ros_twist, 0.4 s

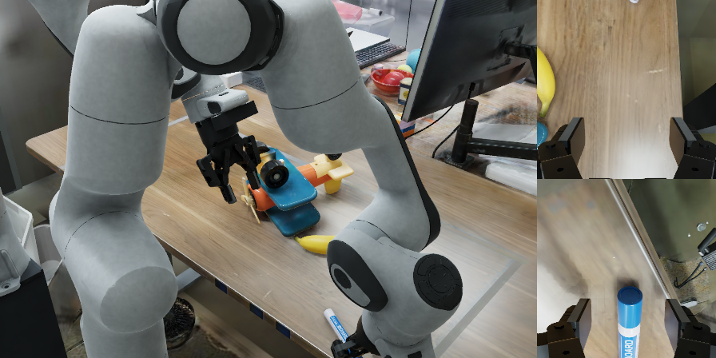R 318 -442 26, 20 42 -88, -90 43 0, 50. L 378 -106 176, 0 -50 -87, -100 0 0, 58. Camera -277 -785 800, 62 57 -54, 68 -73 0

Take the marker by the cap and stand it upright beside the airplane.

right_twist: {linear: {x: -0.001, y: -0.002, z: -0.002}, angular: {x: 0.00, y: 0.00, z: -0.02}}
right_gripper: {position: 0.009}
left_twist: {linear: {x: 0.000, y: 0.000, z: 0.000}, angular: {x: 0.00, y: 0.00, z: 0.00}}
left_gripper: {position: 0.058}
